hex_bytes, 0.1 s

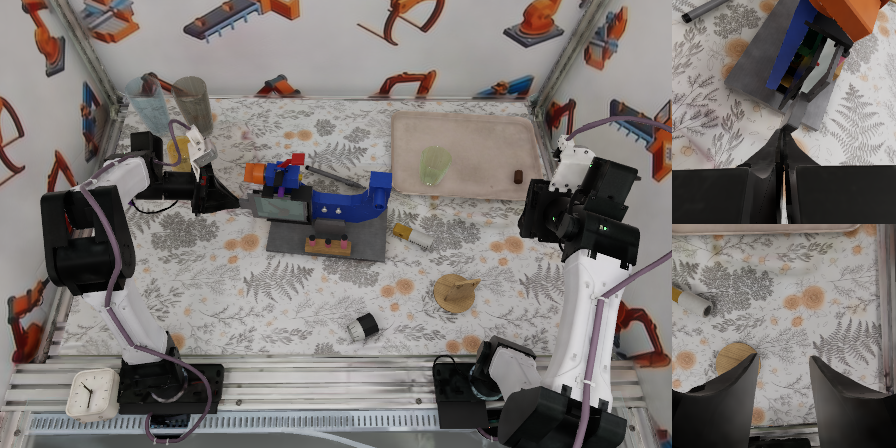R 377 722 416, 4 71 70, 100 1 -7, 41. L -200 838 526, 92 34 21, 31 -29 -91, 0. Camera 954, 2 87 49, 100 -2 0

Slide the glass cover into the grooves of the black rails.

80080080080080080093C8018248237F77FF7FBFFF
